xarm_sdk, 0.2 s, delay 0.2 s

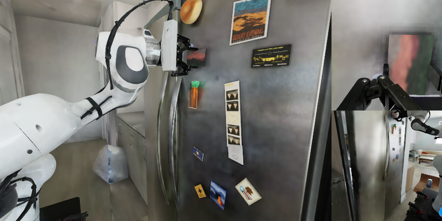R 608 -238 1513, 100 -2 -1, -1 2 -100, 61. Camera 187 -719 1416, 51 84 -16, 85 -52 1
arm.set_servo_cartesian([607.8, -237.6, 1512.8, -90.5, 1.1, -91.4])
arm.set_gripper_position(589)

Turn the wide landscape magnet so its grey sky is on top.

arm.set_servo_cartesian([613.3, -244.4, 1513.8, -89.9, 0.0, -91.7])
arm.set_gripper_position(203)
